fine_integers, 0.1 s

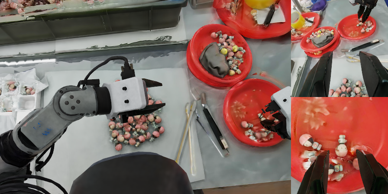R 176 -346 40, 38 11 -92, 28 -96 0, 33. L 240 -54 209, 6 -91 -41, -97 4 -23, 33. Camera 98 -4 675, 29 -5 -95, -17 -99 0
17647,-34567,3988,-29877,-4215,-6243,3273,23998,-5401,20914,14155,-16992,11566,3330

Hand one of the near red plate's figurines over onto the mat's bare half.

17682,-34470,2596,-29827,-4283,-6115,3246,24260,-5418,21729,14018,-17078,11882,3217
